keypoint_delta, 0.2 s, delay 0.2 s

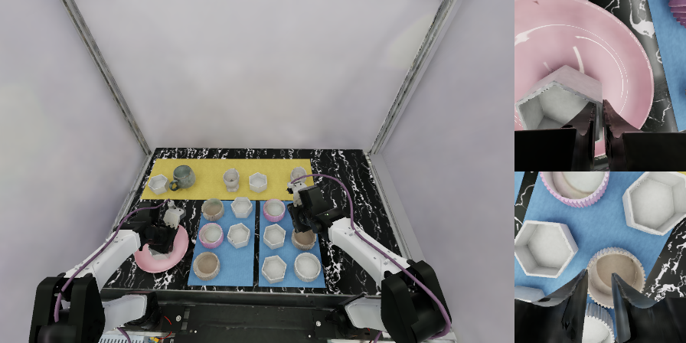R 131 774 415, -24 79 57, 92 0 39, 24. L -339 840 354, 16 92 35, 92 0 -40, 4. Camera 885, -2 76 65, 100 2 0

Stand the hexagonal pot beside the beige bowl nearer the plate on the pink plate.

R500500500496500498504500502 L500499501499499501508499499
